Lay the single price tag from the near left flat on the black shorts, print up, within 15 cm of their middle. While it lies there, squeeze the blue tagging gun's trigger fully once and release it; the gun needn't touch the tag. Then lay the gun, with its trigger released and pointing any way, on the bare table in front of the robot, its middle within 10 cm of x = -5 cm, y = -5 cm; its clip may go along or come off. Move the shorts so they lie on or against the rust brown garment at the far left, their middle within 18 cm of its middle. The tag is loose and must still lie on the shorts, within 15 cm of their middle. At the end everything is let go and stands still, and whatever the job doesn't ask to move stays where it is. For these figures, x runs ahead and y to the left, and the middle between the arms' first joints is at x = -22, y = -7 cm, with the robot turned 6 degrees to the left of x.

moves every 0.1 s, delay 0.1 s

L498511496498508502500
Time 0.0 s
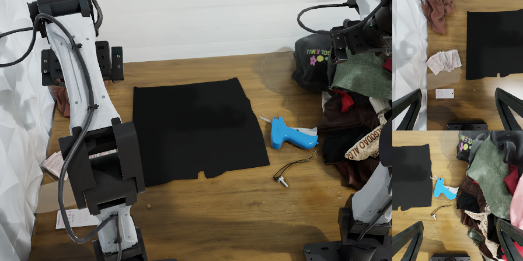C545 R581642442493588547599500514098 L446643425495588546599500511098

L495523491495515503500
L494532488494522505495
L494530487496526506495
L495526489498529507494
L496524490499530507500
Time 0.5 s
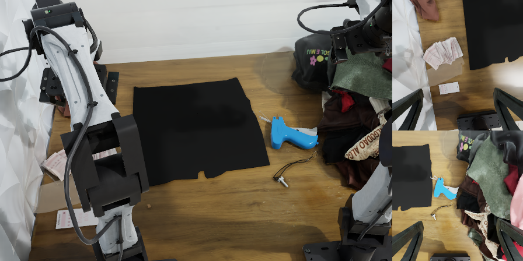C545 R581642442493588547599500514098 L444657419501594535600502490093

L495525491499531507495
L495527490498531506500
L495528490498531506495
L495528490498530506500
L495529490497530506495
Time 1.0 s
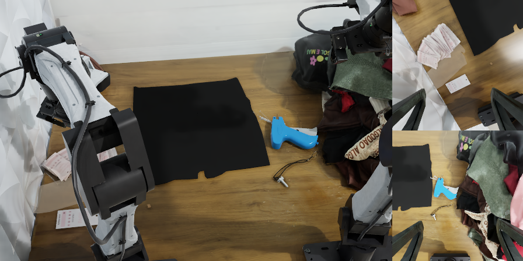C545 R581642442493588547599500514098 L441670413506596526590506458086

L494530490497530506500
L493531489496530506500
L491533488495530506500
L490534488494530507495
L489534488494529507495
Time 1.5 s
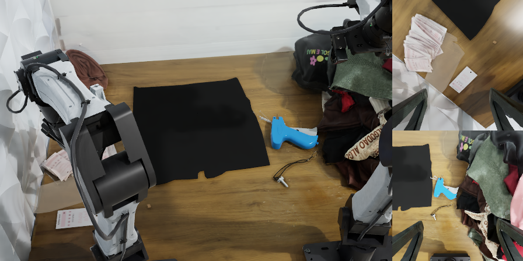C545 R581642442493588547599500514098 L439683408508598517570506429081

L489534487494529507494
L489534486494529506500
L492523490496521505500
L492521491496520504500
L493519492496518504500
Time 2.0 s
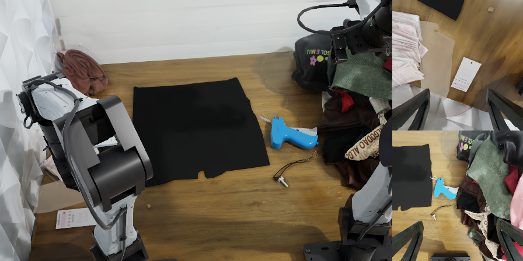C545 R581642442493588547599500514098 L436694404505600509546505411076

L494522490495517503500
L496516491496513502500
L496513493497511502494
L496511493497510502494
L498512492496509501500
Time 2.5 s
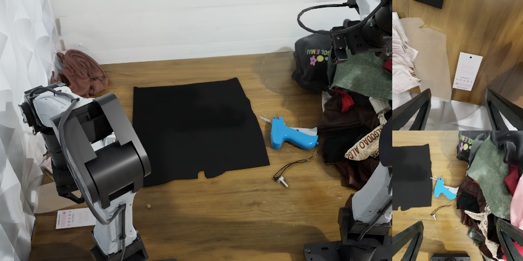C545 R581642442493588547599500514098 L434700403502600505532504405072

L498512492496508501500
L498511492496507500500
L499511492496507500500
L499511492496507500500
L500509492496506500500
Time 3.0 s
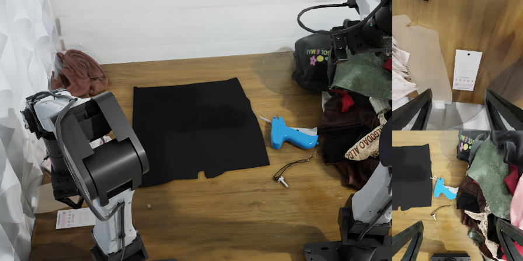C545 R581642442493588547599500514098 L433704401500600502522502402070

L501506493497504499500
L501504494498502499500
L502503494498501498500
L503503494497500498500
L503502494497500498500
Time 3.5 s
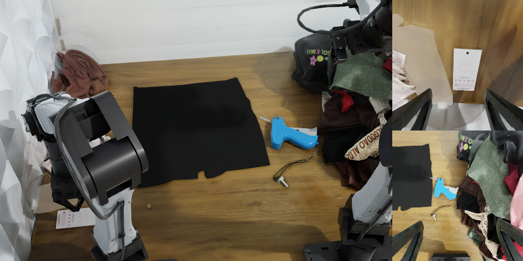C545 R581642442493588547599500514098 L432705401499600502519502402070

L503502494497500498500
L503501495
L503501495
L503501496
L502500497
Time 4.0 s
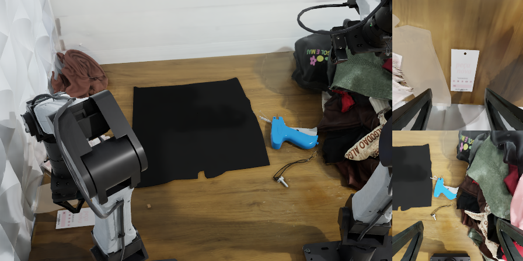C545 R581642442493588547599500514098 L433705400500600500519500402070

L501500499
hold
hold
hold
L499512498
L499521496501499500500
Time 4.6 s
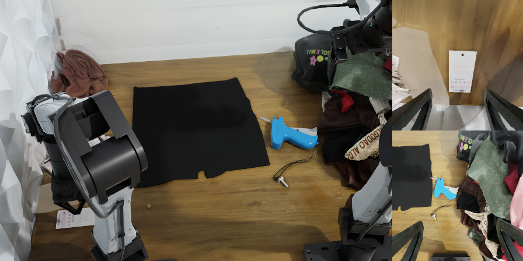C545 R581642442493588547599500514098 L433706399501600499519498402070

L499522497
L496520502503499502500
L494516507504499503500
L494516507504499503500
L494513506503499503500
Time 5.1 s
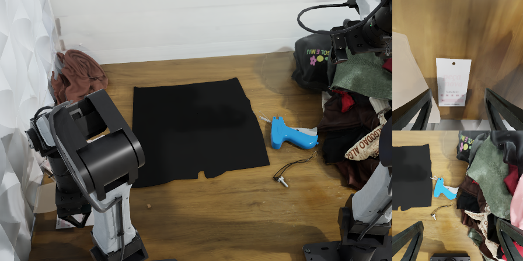C545 R581642442493588547599500514098 L435714396503600496520496402070

L494511507504499503500
L494510507504499503500
L494510506503499502500
L495509506503499502500
L495509506503499502500
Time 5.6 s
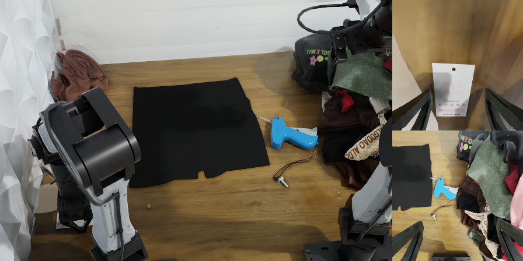C545 R581642442493588547599500514098 L434719396502600497521496402070

L496507506503500502500
L496505506503500502500
L496504506
L497504505
L497504505
L497504504
L497504504
L497504504
L497504504
L498504504
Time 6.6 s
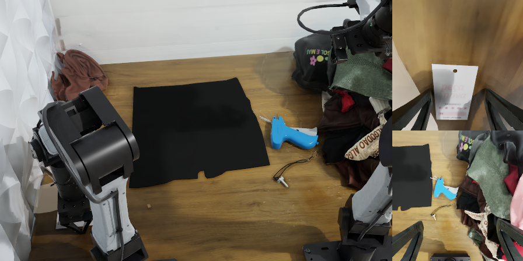C545 R581642442493588547599500514098 L434720396501600498521497402070

L498504503
L498504503
L498504503
L498504503
L498504503
L498504503
L498504503
L498503503
L498503503
L498504503501499500470
L499503502501499500470
L500503499500499500484
L501503498499499500492
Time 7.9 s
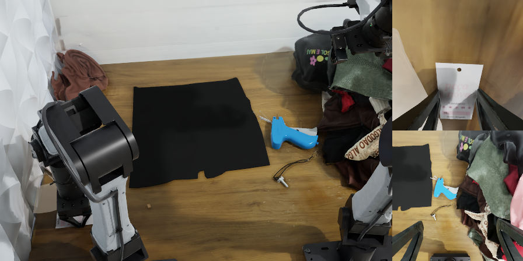C545 R581642442493588547599500514098 L433720398500600500521500402048

L501503498499499500492
L501503498499500499492
L501491498
L501480498
L501469498
L500459500
L499465501
L501477499
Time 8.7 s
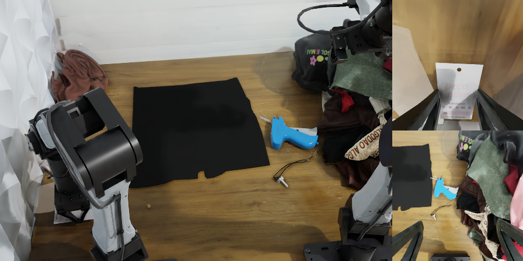C545 R581642442493588547599500514098 L432712398500600500521500402048

L503488496
L502491498
L500490500
L499491501
L498491502
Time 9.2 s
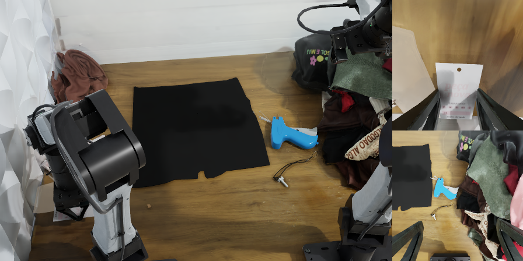C545 R581642442493588547599500514098 L434711397502600498521497402048

L498493503
L499496502
hold
hold
hold
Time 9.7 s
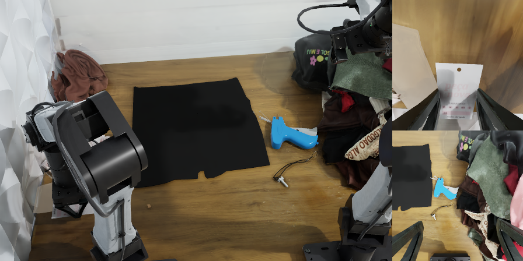C545 R581642442493588547599500514098 L433709397501600499521499402048

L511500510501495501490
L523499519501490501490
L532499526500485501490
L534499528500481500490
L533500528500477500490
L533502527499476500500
